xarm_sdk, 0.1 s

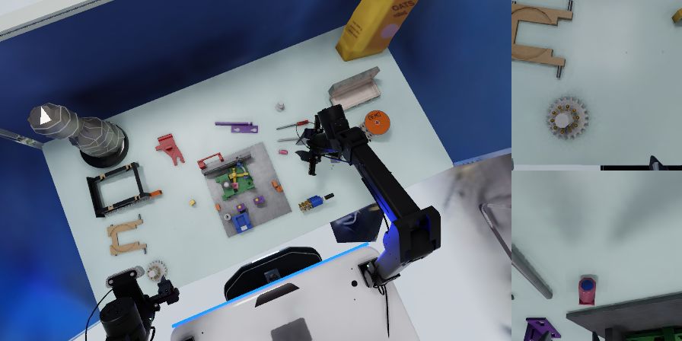R 429 -233 64, 26 41 -88, -86 50 -2, 23. L 230 272 194, 47 -1 -88, -2 -100 0, 79. Camera 284 -35 968, 14 -6 -99, -37 -93 0
right.set_servo_cartesian([428.5, -233.1, 63.5, -178.9, 28.9, -119.7])
right.set_gripper_position(223)
left.set_servo_cartesian([229.7, 272.0, 193.8, 179.8, -27.8, -1.2])
left.set_gripper_position(763)

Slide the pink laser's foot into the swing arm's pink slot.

right.set_servo_cartesian([426.0, -227.7, 61.6, -180.2, 30.0, -119.8])
right.set_gripper_position(220)
left.set_servo_cartesian([229.6, 271.8, 193.6, 179.8, -27.8, -1.1])
left.set_gripper_position(764)
